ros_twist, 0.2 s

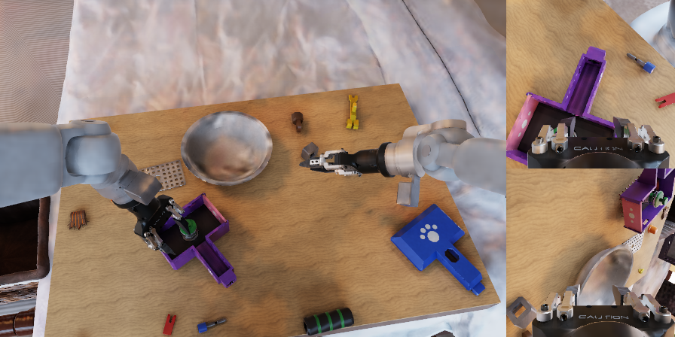R 569 -132 213, 29 75 -59, -21 66 72, 43. L 400 145 184, -16 -36 -92, -86 50 -4, 51. Camera 86 -6 977, 53 0 -85, 0 -100 0

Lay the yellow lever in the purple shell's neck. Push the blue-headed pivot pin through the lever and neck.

right_twist: {linear: {x: 0.112, y: -0.077, z: -0.038}, angular: {x: -0.38, y: -0.18, z: -0.31}}
right_gripper: {position: 0.043}
left_twist: {linear: {x: -0.085, y: -0.006, z: -0.030}, angular: {x: -0.15, y: 0.06, z: 0.51}}
left_gripper: {position: 0.051}
